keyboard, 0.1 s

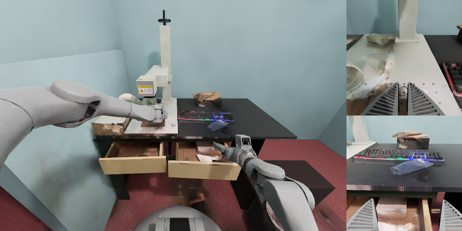R 297 501 544, 0 41 91, 100 0 0, 119. L -85 462 821, 1 50 87, 100 0 -1, 15. Base. Camera 510, 0 50 87, 100 0 0

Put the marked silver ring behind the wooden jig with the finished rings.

R> x1 L> d1 w4 x7
